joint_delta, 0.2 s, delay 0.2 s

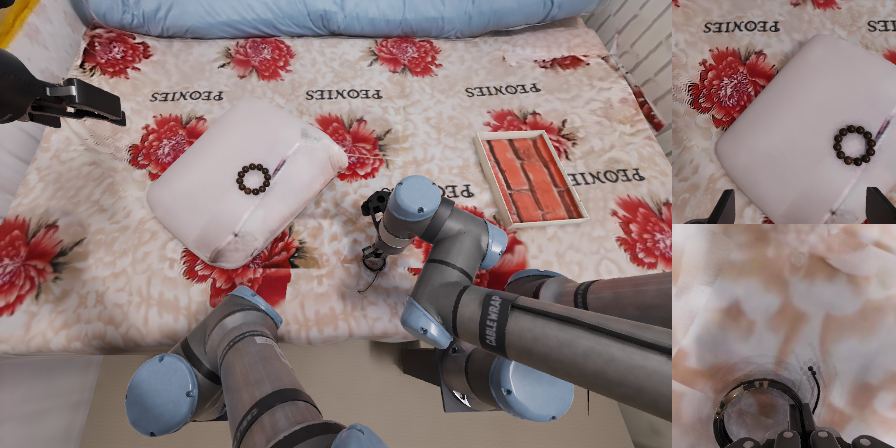R joints -32 -81 -143 -46 90 38, 279 -110 48, 0 -1 -100, 33 -94 1, 4. L joints -43 -53 -109 -86 71 41, 370 371 430, 48 2 -88, 2 -100 -1, 88. Camera 64 34 739, 40 -3 -91, -3 -100 2

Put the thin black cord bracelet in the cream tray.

R502540526437499501496
